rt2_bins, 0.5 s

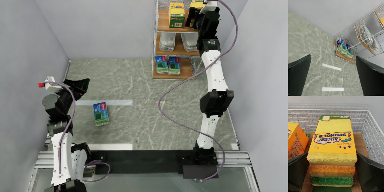R 621 -286 457, 100 -3 6, -3 -100 1, 84. L 295 296 311, 99 -15 -2, -8 -67 73, 85. Camera -170 0 974, 51 -1 -86, 0 -100 1

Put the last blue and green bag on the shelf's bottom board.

0 128 128 127 128 127 128 0 128 128 128 128 128 128 0
